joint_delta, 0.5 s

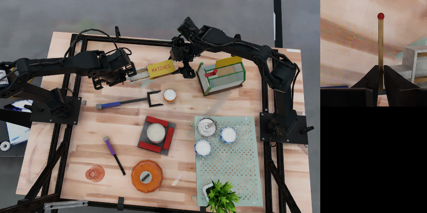R joints -35 124 96 -37 -30 -48, 214 4 104, -21 57 -79, -94 -35 -1, 58. L joints 27 78 47 -41 -2 -83, 134 213 97, 17 -23 -96, 34 -90 28, 5. Camera -200 25 1005, 25 2 -97, 9 -100 1

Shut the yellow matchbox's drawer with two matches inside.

R500500500500501500488 L485611603513496481495
